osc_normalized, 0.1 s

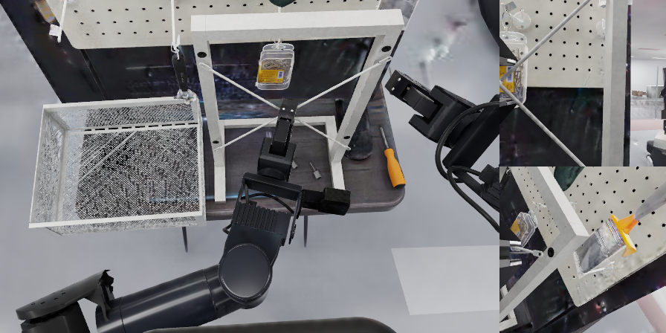R 473 -222 429, 84 31 -45, 1 -82 -57, 13. L 525 -81 278, 96 -28 -2, -2 0 -100, 34. Camera 137 0 925, 41 -1 -91, -3 -100 0

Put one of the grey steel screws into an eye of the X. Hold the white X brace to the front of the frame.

[0.019, 0.001, 0.000, 0.000, 0.000, 0.000, 1.00, 0.011, 0.003, 0.004, 0.000, 0.000, 0.000, 1.00]
